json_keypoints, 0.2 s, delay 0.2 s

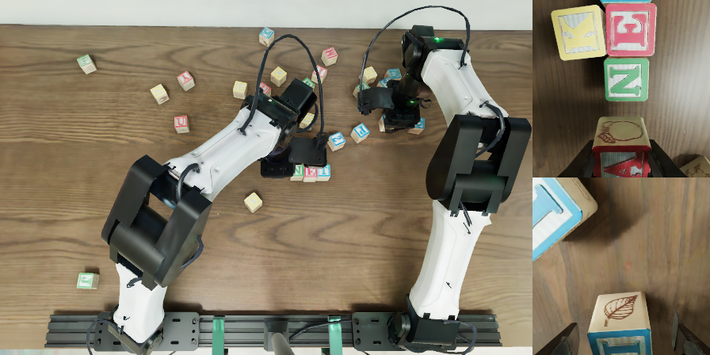R 471 -279 29, 0 0 -100, 100 -5 0, 54. L 340 -14 63, 6 -16 -99, -100 0 -6, 29. Camera 62 34 787, 32 -2 -95, 0 -100 2
{"right": {"points": [471.5, -278.6, 148.8, 434.6, -277.2, 28.9, 508.0, -281.0, 28.8]}, "left": {"points": [333.3, 5.0, 181.6, 315.3, -13.8, 61.9, 364.6, -13.9, 64.7]}}

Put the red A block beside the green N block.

{"right": {"points": [471.5, -278.5, 148.8, 434.2, -277.2, 28.9, 508.4, -281.0, 28.8]}, "left": {"points": [336.6, -2.3, 155.1, 318.2, -17.5, 35.9, 357.2, -17.1, 36.2]}}
